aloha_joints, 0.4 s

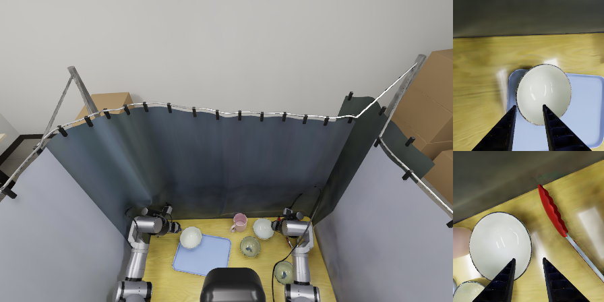R joints -37 -20 -14 -84 -24 89 -72, 512 -285 114, 47 12 -88, -27 -92 -27, 36. L joints -40 39 0 -79 52 88 84, 506 269 152, 36 -30 -88, -10 -95 29, 35. Camera -41 -26 1333, 70 1 -72, -1 -100 -3
[-0.703, 0.679, 0.007, -1.373, 0.915, 1.532, 1.462, 0.34, -0.653, -0.345, -0.242, -1.472, -0.422, 1.551, -1.264, 0.35]

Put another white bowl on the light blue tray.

[-0.698, 0.680, 0.007, -1.378, 0.914, 1.536, 1.461, 0.35, -0.686, -0.351, -0.249, -1.393, -0.423, 1.531, -1.265, 0.35]
